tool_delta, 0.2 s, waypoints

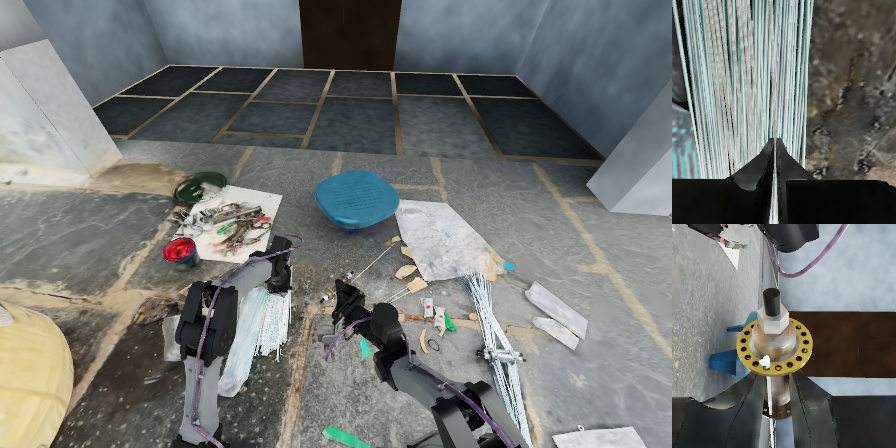R 2 656 406, -74 5 67, -2 -100 5, 17. L -189 854 501, 0 94 33, 100 -2 6, 1. Camera 876, 0 71 70, 100 0 0

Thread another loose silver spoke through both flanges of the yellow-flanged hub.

R500500500500500500483 L498500502501498500499
